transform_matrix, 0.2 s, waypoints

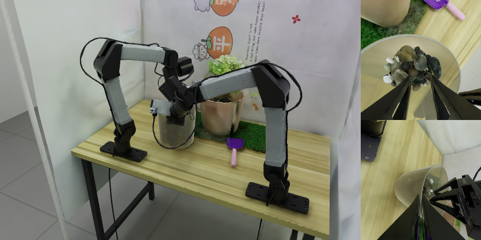R 105 136 154, 53 55 -65, 68 18 71, 7. L 191 141 141, -4 -28 -96, -81 -55 20, 40. Camera -784 -325 676, 80 38 -47, 43 -90 0
right matrix: -0.505 0.683 0.527 0.105 0.817 0.182 0.547 0.136 0.278 0.707 -0.650 0.154; gripper: 0.007
left matrix: 0.580 -0.814 -0.044 0.191 -0.789 -0.548 -0.277 0.141 0.202 0.195 -0.960 0.141; gripper: 0.040

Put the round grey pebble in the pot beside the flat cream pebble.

right matrix: -0.512 0.679 0.525 0.106 0.819 0.203 0.537 0.135 0.258 0.705 -0.660 0.152; gripper: 0.001
left matrix: 0.596 -0.798 -0.083 0.191 -0.784 -0.556 -0.276 0.141 0.174 0.230 -0.958 0.135
